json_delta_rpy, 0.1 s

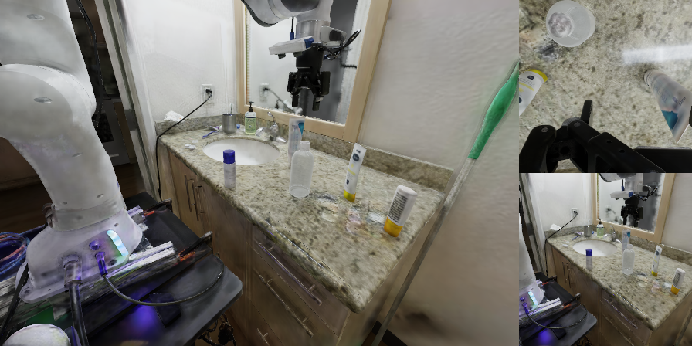R 549 -179 232, -1 -2 -100, 27 96 -2, 88. Camera -23 -515 330, 66 60 -45, 68 -73 2

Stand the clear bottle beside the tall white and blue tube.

{"arm": {"position": {"x": -9.9, "y": -9.2, "z": -4.5}, "rotation": {"roll": 0.1, "pitch": -0.1, "yaw": 3.8}}}
